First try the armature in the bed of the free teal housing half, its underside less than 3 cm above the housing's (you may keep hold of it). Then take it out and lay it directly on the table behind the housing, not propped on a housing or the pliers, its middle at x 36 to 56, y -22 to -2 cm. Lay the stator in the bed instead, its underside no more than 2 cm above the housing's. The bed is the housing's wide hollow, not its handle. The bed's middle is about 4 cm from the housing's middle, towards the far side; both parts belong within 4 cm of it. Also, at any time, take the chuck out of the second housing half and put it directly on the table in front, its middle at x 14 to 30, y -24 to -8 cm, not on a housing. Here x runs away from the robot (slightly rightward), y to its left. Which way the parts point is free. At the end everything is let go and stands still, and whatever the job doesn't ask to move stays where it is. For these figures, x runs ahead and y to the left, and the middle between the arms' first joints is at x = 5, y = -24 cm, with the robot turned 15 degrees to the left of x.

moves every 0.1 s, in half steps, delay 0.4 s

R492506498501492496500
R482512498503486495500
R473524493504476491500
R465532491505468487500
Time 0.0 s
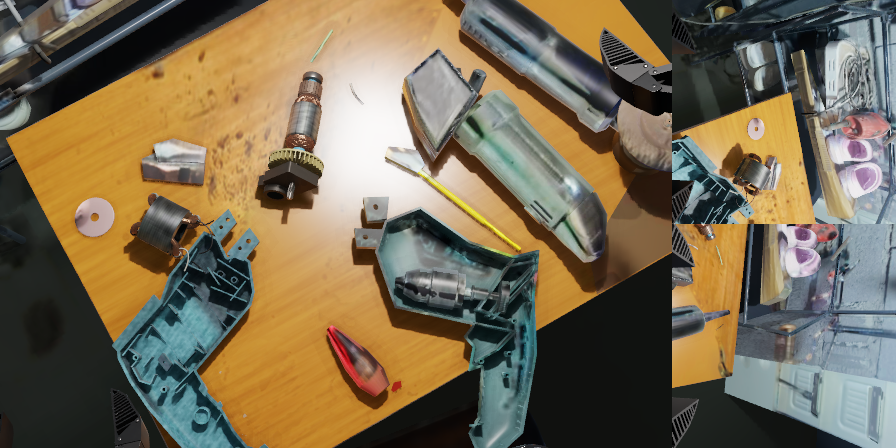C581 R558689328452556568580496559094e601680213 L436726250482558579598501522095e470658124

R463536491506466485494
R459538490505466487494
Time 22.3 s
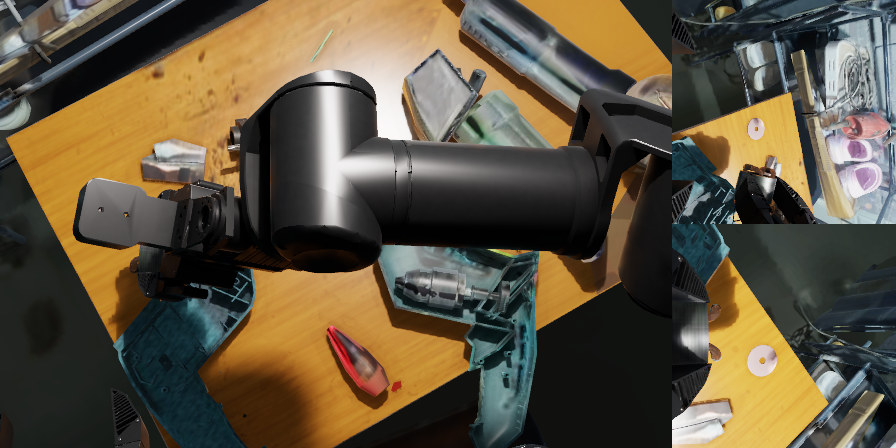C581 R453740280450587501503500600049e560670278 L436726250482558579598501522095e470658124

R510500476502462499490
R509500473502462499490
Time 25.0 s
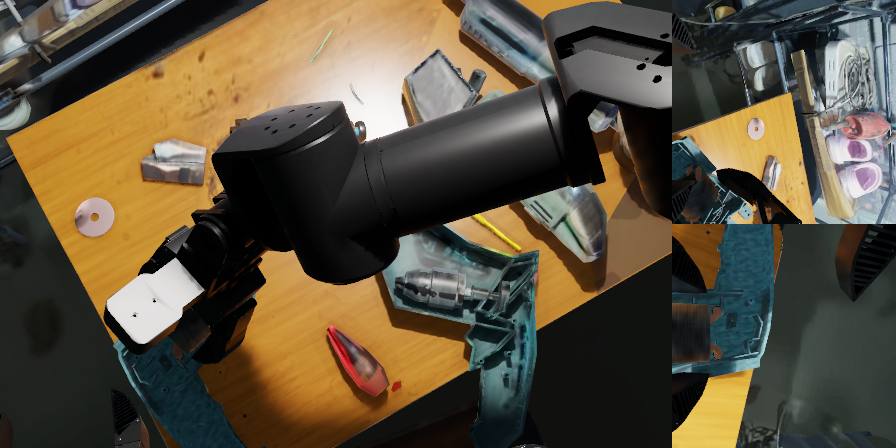C581 R459746263464587465430500572064e557655290 L436726250482558579598501522095e470658124

R500494500
hold
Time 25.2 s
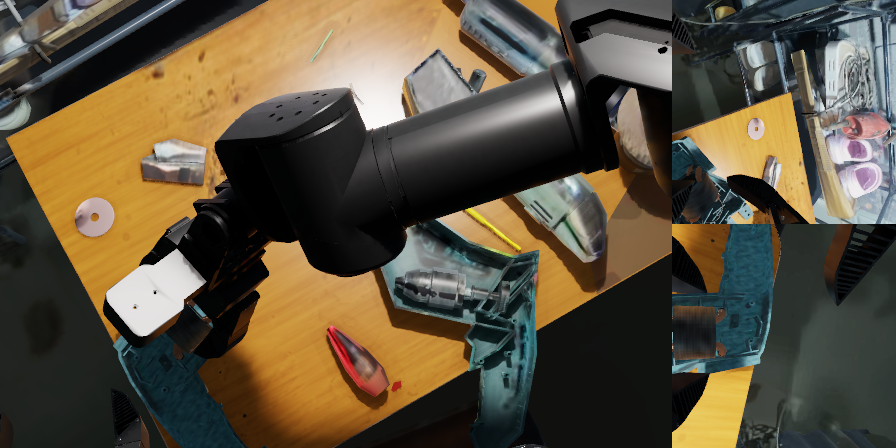C581 R460742265464587466430499571064e558654291 L436726250482558579598501522095e470658124

hold
R521500505499506498500
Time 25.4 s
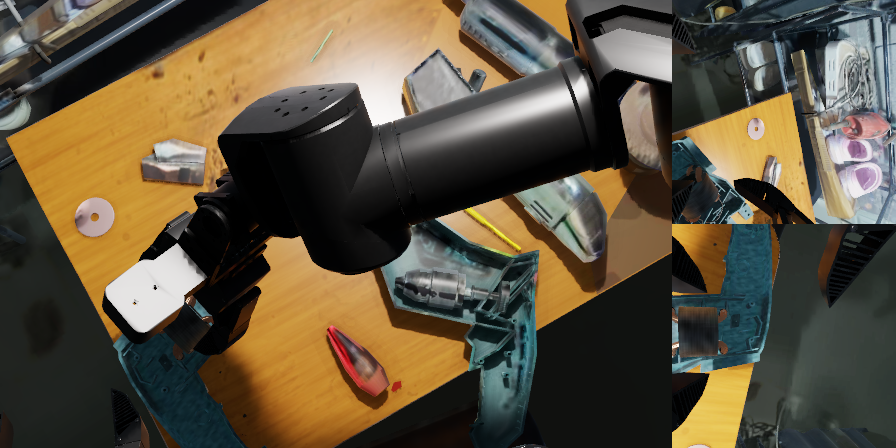C581 R460740264464587465430500571064e559654292 L436726250482558579598501522095e470658124

R539500508498514493500
R559502511496522491500
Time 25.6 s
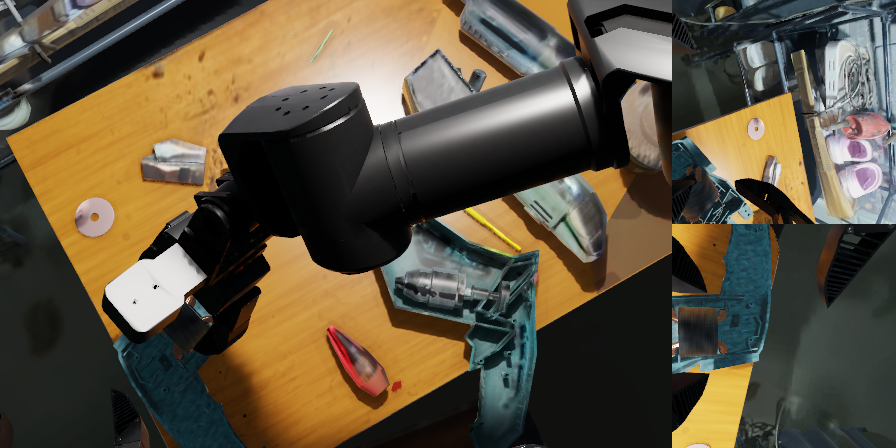C581 R460740265464587465430500571064e560654292 L436726250482558579598501522095e470658124

R566500508494524490500
R555500510496520493500
R554498507496520493495
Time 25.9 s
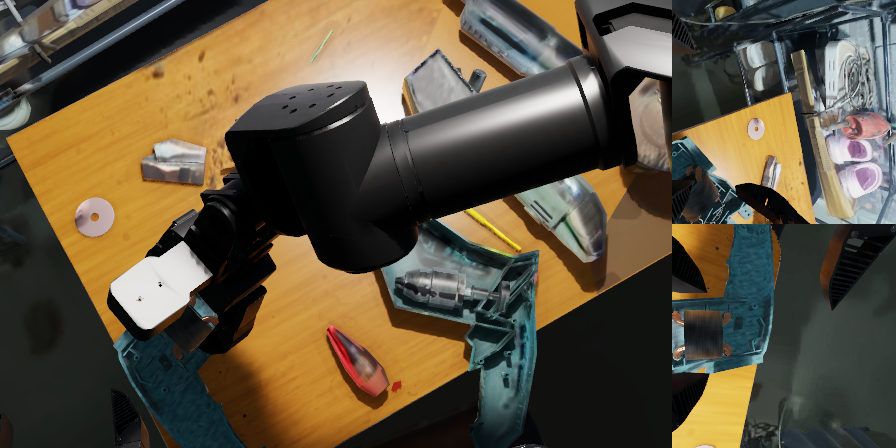C581 R464740266465587467434502575064e563654292 L436726250482558579598501522095e470658124

R564500510494524490495
R561502511496524491500e554514483
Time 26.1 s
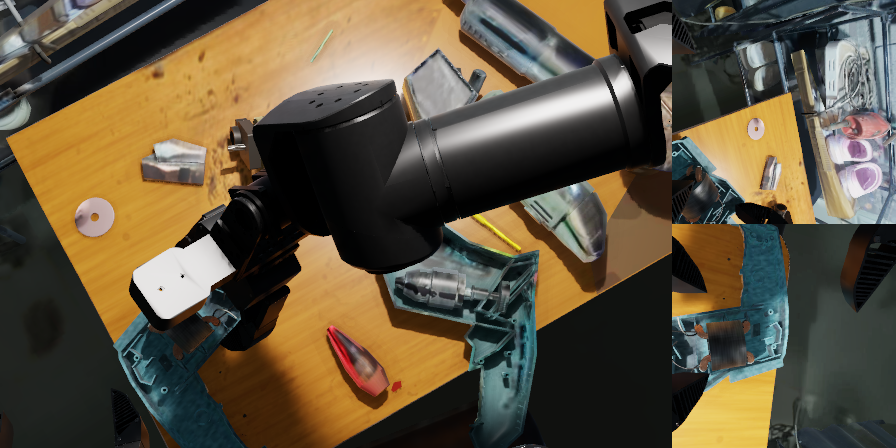C581 R471740267465588468441506581064e568654292 L436726250482558579598501522095e470658124

R560500509496524491500e553516478
R564500508494524490500
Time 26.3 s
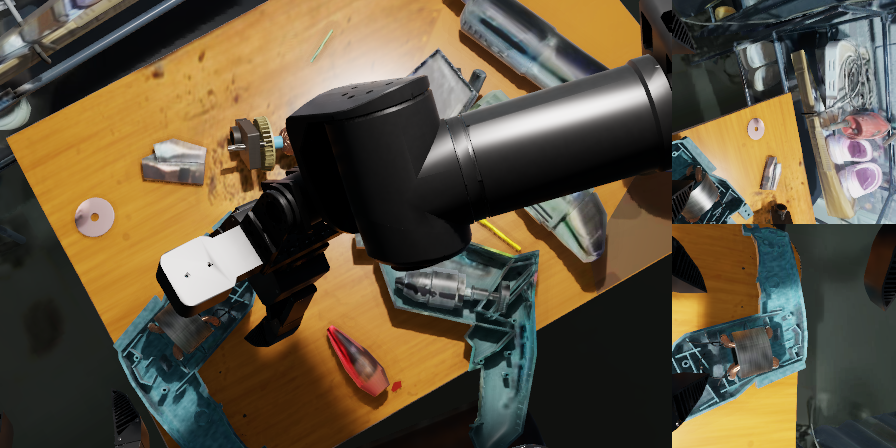C581 R476740268465589469447508584063e574654291 L436726250482558579598501522095e470658124

R561500511494522490500
R561500511496524491500
